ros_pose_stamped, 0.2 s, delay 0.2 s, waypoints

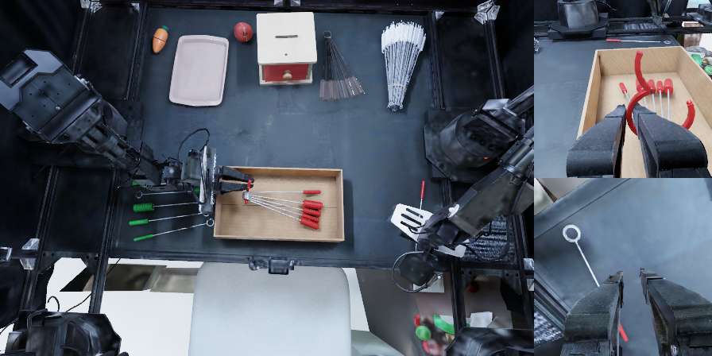R -241 -290 77, -4 5 -100, 45 89 3, 13. L -139 75 95, 0 -100 -10, -100 0 1, 5. Camera -312 20 831, 25 2 -97, 4 -100 -1
right_pose: {position: {x: -0.2408, y: -0.2899, z: 0.0766}, orientation: {x: -0.231, y: -0.972, z: -0.020, w: 0.023}}
right_gripper: {position: 0.0129}
left_pose: {position: {x: -0.1391, y: 0.0749, z: 0.0947}, orientation: {x: 0.524, y: -0.523, z: 0.473, w: 0.478}}
left_gripper: {position: 0.0048}

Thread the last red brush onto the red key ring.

right_pose: {position: {x: -0.2450, y: -0.3464, z: 0.0393}, orientation: {x: -0.105, y: -0.994, z: 0.001, w: 0.003}}
right_gripper: {position: 0.0145}
left_pose: {position: {x: -0.1386, y: 0.0747, z: 0.0941}, orientation: {x: 0.525, y: -0.523, z: 0.472, w: 0.478}}
left_gripper: {position: 0.0000}
